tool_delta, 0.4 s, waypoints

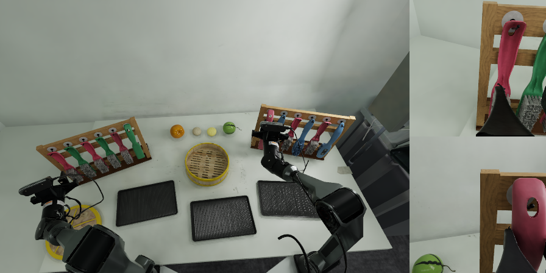R 264 668 593, 16 11 98, 99 -1 -16, 28. L -564 678 350, -45 21 87, 89 -1 46, 39. Camera 926, -2 79 62, 100 2 0

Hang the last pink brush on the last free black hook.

R493502507500500501484 L500500500500500500501
